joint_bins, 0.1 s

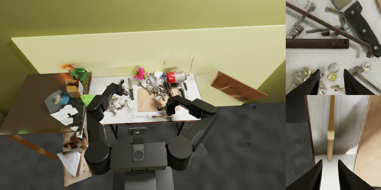R joints -70 44 96 -78 -57 49 60, 430 -255 56, -5 0 -100, 100 0 -5, 25. L joints 69 -15 -83 32 75 -12 -56, 659 168 68, 26 -16 -95, -49 -87 1, 37. Camera -195 -30 1263, 57 0 -82, -4 -100 -2

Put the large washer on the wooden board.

129 128 124 128 128 128 129 64 126 128 128 128 128 128 130 92
